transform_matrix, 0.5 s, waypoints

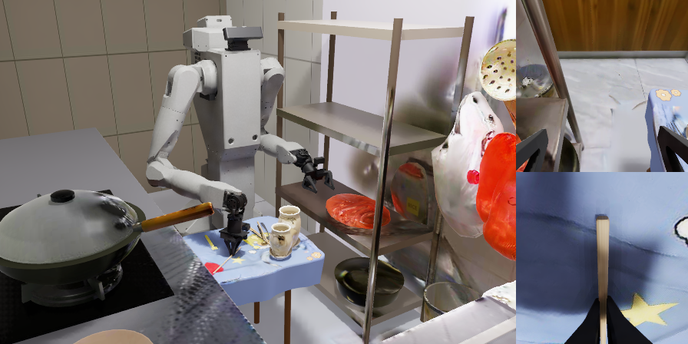R 473 -211 13, 10 -15 -98, 80 59 0, 5. L 435 245 187, 92 -1 -40, -1 -100 -1, 89. Camera 1936 -859 938, -83 43 -34, 46 89 0
right matrix: -0.585 0.805 0.103 0.473 0.791 0.594 -0.147 -0.211 -0.179 -0.005 -0.984 0.013; gripper: 0.005
left matrix: 0.398 -0.012 0.917 0.435 -0.012 -1.000 -0.008 0.245 0.917 -0.008 -0.398 0.187; gripper: 0.089

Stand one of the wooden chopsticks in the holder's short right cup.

right matrix: -0.585 0.805 0.104 0.472 0.791 0.594 -0.148 -0.211 -0.180 -0.004 -0.984 0.046; gripper: 0.000
left matrix: 0.398 -0.012 0.917 0.434 -0.012 -1.000 -0.008 0.245 0.917 -0.008 -0.398 0.185
